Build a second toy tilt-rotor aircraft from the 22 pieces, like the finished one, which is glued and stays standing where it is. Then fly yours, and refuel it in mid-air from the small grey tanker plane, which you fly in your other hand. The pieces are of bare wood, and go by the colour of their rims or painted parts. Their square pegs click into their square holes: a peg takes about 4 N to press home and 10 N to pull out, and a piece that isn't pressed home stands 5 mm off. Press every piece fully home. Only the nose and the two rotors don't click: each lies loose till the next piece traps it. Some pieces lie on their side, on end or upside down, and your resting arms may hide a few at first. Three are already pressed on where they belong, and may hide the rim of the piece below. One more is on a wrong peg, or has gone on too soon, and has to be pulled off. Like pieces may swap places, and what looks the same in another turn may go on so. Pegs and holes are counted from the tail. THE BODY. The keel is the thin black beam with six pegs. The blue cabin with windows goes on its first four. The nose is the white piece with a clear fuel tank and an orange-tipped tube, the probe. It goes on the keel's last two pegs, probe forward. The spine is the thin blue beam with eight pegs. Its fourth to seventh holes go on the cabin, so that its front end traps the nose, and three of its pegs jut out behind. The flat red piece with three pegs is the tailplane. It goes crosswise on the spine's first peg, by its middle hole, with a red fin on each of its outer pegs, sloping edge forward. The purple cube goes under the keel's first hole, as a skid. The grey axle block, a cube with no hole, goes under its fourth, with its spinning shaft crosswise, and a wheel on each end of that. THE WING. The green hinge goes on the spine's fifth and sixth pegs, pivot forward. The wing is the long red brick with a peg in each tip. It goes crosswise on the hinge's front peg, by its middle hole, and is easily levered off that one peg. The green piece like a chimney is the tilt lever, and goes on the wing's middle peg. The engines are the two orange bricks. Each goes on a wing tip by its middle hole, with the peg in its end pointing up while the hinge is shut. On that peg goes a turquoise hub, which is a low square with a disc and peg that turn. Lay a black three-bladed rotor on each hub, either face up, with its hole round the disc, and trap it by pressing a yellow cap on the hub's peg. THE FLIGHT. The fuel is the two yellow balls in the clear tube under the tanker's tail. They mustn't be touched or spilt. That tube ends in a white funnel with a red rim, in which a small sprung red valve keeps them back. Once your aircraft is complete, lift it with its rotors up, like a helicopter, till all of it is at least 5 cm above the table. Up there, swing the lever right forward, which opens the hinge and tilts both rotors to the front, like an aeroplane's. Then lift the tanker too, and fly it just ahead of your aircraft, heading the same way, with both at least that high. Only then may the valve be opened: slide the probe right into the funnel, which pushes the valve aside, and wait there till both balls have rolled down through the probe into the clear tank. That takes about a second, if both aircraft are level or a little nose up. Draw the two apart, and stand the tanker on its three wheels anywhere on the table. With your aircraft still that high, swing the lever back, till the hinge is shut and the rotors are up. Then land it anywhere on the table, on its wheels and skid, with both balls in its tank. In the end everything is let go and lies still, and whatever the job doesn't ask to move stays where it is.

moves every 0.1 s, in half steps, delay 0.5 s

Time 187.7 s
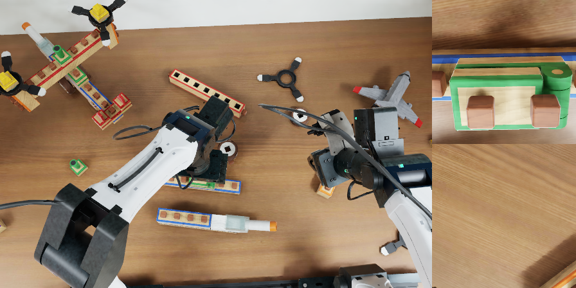C569 R554682318477588540591505541054 L490705315501600501599500488084

L492544490493500504500
L492538490493500504500
L489536487493500504500
L488536483490500506500
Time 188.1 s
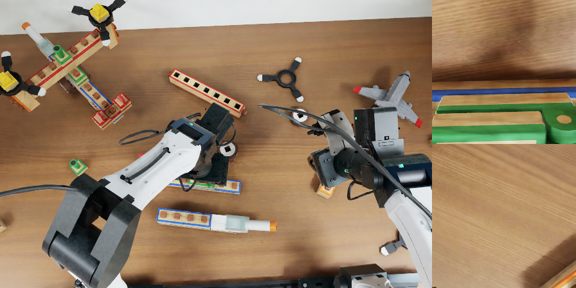C569 R554682318477588540591505541054 L491712316501600503599499488084

L488536483490500506500
L486536480490500506500
L486536480490500506500
L488530483490500506500
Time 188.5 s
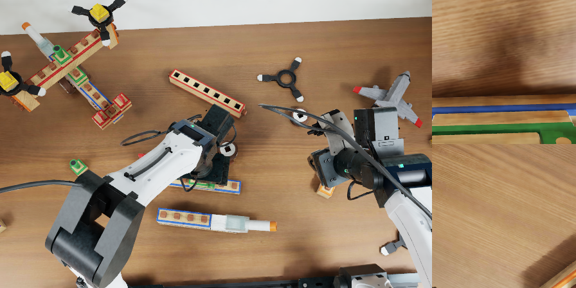C569 R554682318477588540591505541054 L492713317502600504599498488084

L492516492495500503500
L497506497
hold
hold
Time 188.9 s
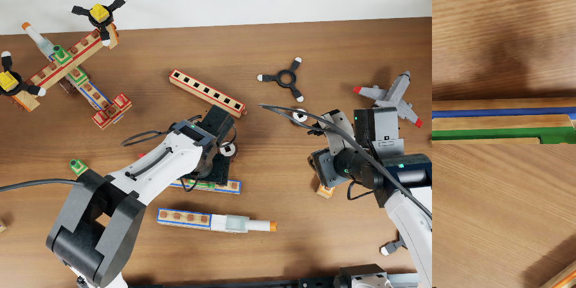C569 R554682318477588540591505541054 L491716316501600502599499488084

hold
L500500502500500500460
L500500500500500500460
L500500500500500500460
